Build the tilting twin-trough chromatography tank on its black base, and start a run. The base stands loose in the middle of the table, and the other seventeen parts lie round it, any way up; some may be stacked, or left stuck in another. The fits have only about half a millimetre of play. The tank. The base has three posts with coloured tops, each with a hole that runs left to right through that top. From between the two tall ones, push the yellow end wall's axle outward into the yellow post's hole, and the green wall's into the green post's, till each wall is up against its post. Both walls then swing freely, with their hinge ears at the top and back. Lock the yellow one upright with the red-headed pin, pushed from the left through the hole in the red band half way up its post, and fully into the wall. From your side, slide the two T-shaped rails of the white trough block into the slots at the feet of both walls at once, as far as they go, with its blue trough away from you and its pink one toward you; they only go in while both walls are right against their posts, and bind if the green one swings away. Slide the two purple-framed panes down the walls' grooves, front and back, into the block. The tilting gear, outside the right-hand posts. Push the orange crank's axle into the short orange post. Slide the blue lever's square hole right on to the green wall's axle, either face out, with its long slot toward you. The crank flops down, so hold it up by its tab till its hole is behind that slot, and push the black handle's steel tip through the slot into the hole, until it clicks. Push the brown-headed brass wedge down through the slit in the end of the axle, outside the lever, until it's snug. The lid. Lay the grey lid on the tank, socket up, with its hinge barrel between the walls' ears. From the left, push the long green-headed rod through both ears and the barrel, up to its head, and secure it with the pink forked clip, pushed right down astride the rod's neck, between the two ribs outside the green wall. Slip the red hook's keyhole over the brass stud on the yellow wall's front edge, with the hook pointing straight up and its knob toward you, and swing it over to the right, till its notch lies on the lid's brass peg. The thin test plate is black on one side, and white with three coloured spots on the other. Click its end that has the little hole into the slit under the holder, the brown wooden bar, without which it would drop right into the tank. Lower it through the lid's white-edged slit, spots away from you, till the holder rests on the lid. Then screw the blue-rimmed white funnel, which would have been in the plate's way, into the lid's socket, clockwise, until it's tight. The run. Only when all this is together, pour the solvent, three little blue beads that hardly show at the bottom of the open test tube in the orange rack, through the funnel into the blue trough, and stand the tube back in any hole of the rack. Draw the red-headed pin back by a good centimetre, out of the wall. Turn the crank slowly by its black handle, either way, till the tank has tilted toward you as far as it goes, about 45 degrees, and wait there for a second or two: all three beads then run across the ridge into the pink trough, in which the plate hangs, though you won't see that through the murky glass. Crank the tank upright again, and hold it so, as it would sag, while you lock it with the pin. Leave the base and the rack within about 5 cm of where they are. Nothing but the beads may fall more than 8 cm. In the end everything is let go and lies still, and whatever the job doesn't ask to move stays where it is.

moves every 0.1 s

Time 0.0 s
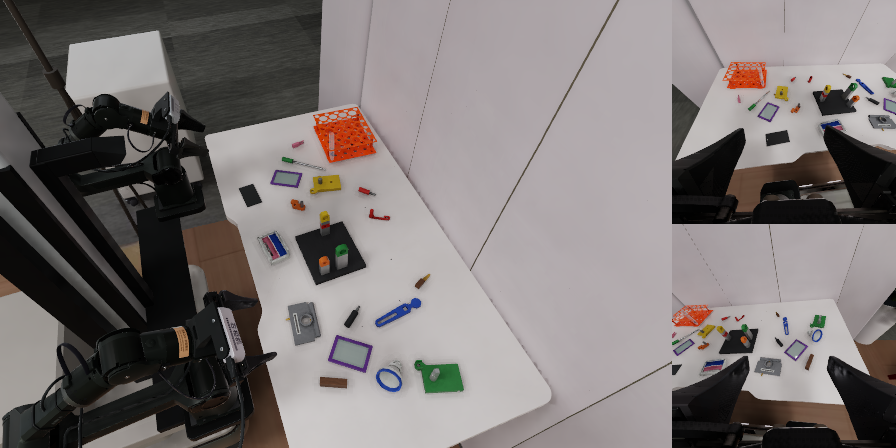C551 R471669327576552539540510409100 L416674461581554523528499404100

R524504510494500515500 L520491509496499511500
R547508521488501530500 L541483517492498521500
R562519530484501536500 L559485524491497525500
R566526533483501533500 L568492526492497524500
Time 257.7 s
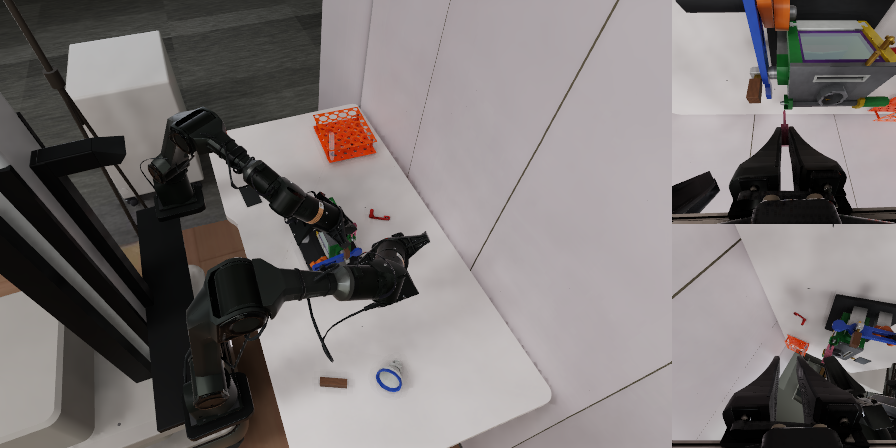C551 R535685384516557581413546485021 L512696405562575523464502593009

hold
L499500501
L498500501
L498502501
L499503502
L499503502
L499502501
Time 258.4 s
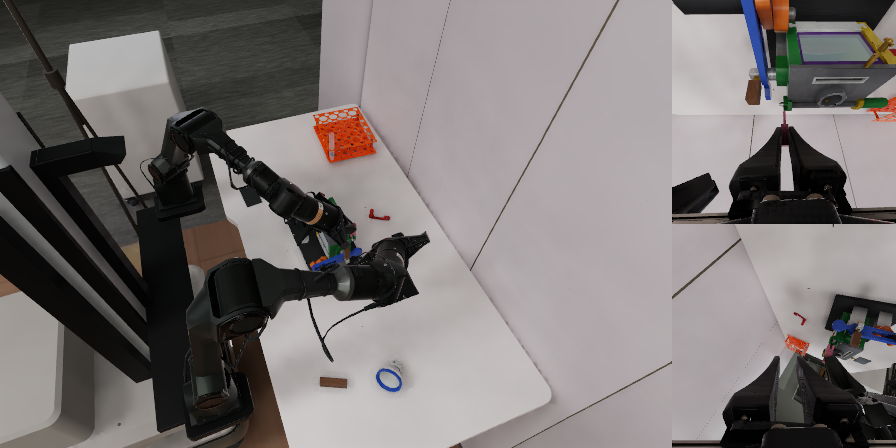C551 R535685384516557581413546485021 L512697405562575523464501593009

hold
hold
hold
hold
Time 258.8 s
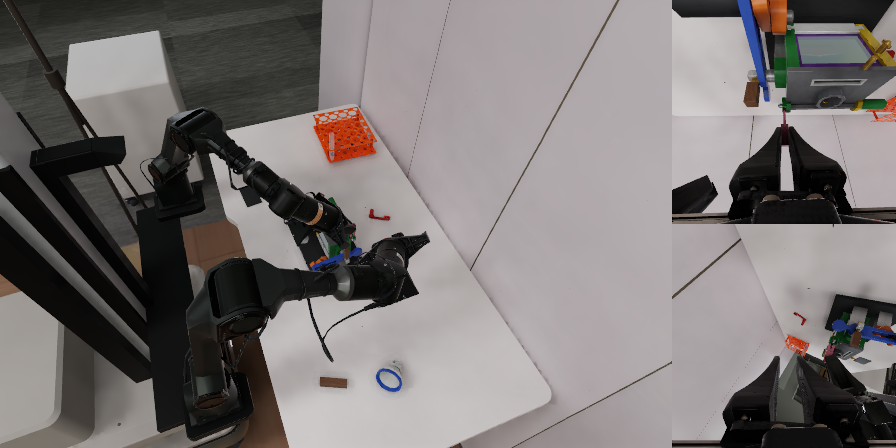C551 R535685384516557581413546485021 L512697405562575523464501593009

hold
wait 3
L500500500
L500501499
L500502499
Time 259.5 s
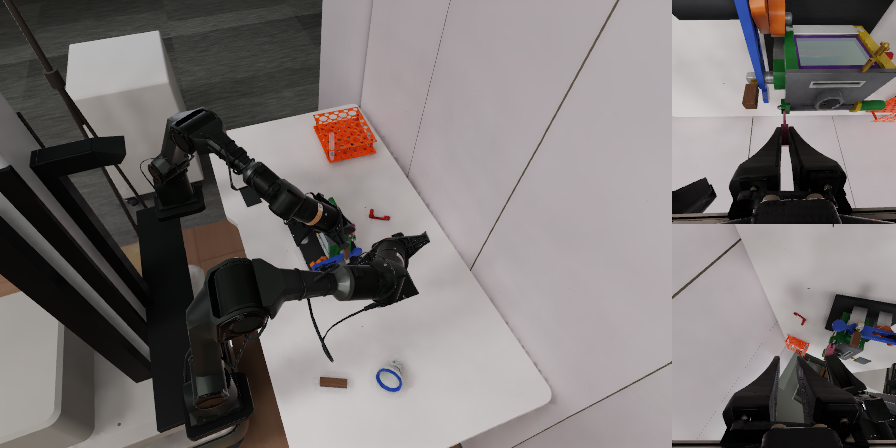C551 R535685384516557581413546485021 L511698406561575524463501593009

L501502500
L501504500
L501505500
L501505500
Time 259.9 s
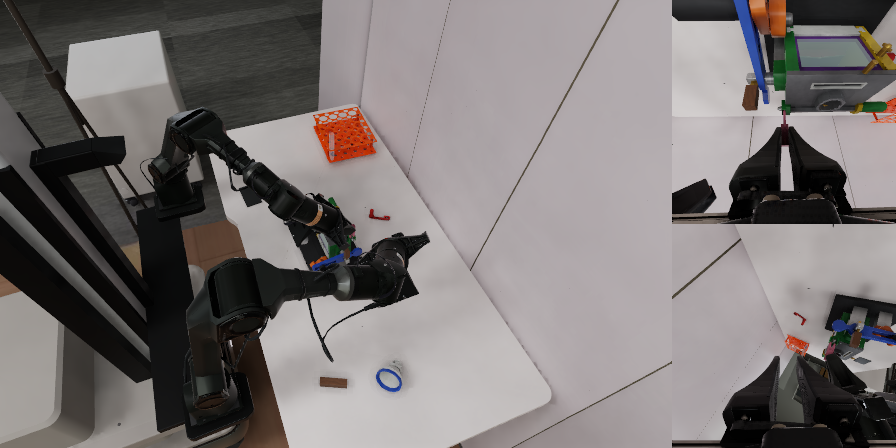C551 R535685384516557581413546485021 L512699406562575524463501593009

L501504500
L501503500
L501503500
L501503500
L501502500
L500502500
L500502500
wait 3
L500499501
L500498502499501500492
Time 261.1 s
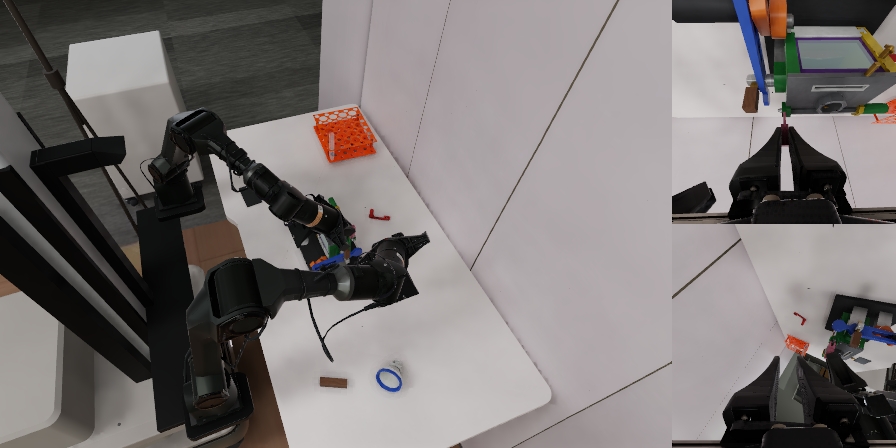C551 R535685384516557581413546485021 L512699405562575523464501593009

L500499502
hold
L500497500
L500497500
